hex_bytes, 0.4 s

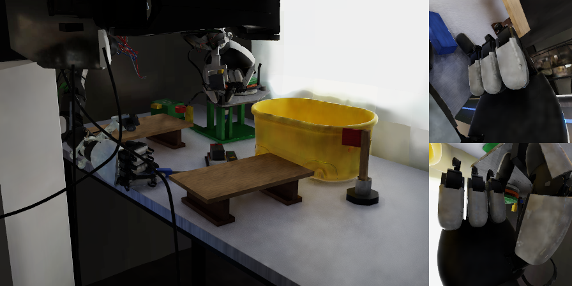R 17 295 1305, -37 89 26, -79 -16 -59, 21, tips 34 98 74, 35 51 78, 22 77 10, 38 76 -3, 52 74 -17. L -130 421 1105, 69 67 28, 37 1 -93, 30, tips 33 -96 74, 33 -40 76, 21 -71 12, 36 -70 -1, 51 -70 -13. Camera 438, 0 30 95, 100 0 0

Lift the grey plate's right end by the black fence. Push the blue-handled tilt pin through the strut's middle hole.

7F380A7FF7F583480FFFF8057B17E97FC84E7E18008008008008008008008008008757F97978067F6809FFF8078537E88037B07E4800800800800800800800800800
